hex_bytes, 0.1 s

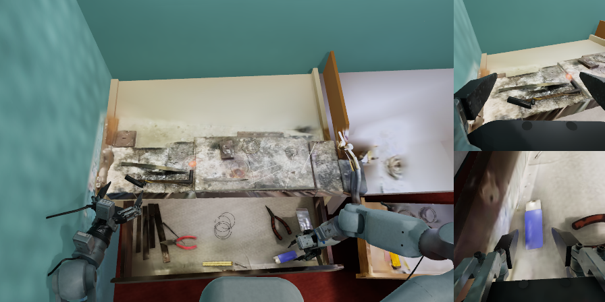R 221 1359 268, -53 83 -17, -32 -1 95, 46. L -307 1026 398, 26 26 93, 96 1 -27, 101. Camera 1190, -1 89 45, 100 1 0

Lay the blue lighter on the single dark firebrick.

7FB7F28138008008008B2800800800800800800000
